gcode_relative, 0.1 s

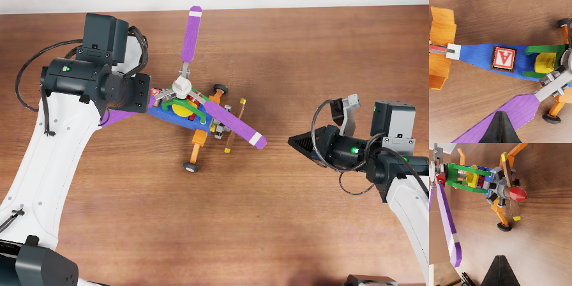R 301 -140 173, 42 76 -49, 0 -54 -84, 0. L 390 170 224, 42 -8 -90, -19 -98 0, 0. Camera 24 20 904, 36 0 -93, -3 -100 -1

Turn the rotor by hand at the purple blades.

T2 G91 G1 X11.0 Y1.1 Z-1.3 A-0.2 B-0.3 C0.1 S0.0
